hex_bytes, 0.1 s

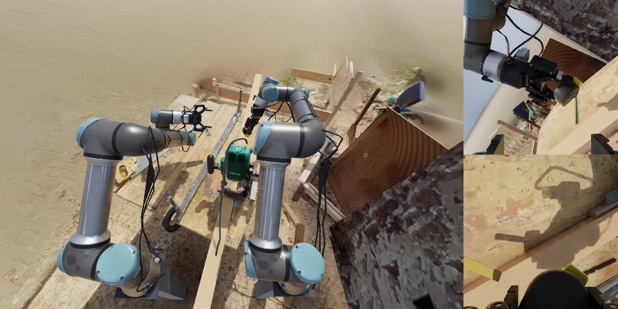R 117 792 849, -35 89 -30, -51 -45 -74, 69. L -97 708 856, 95 22 22, -6 82 -56, 87. Camera 923, 2 77 64, 100 -2 0

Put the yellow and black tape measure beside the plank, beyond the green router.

83C7E081E841870800A8C803800805800800800000
